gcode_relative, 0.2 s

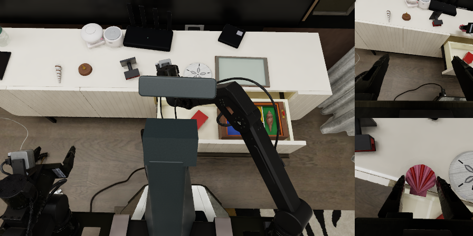R 480 35 207, 73 18 -66, 26 -96 3, 52. L 153 331 376, 91 -1 -41, 6 -99 14, 101. Camera -5 -12 1069, 36 0 -93, 3 -100 1

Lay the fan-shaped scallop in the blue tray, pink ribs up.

T1 G91 G1 X-11.3 Y-17.7 Z1.5 A-1.2 B0.5 C8.3 S46.4
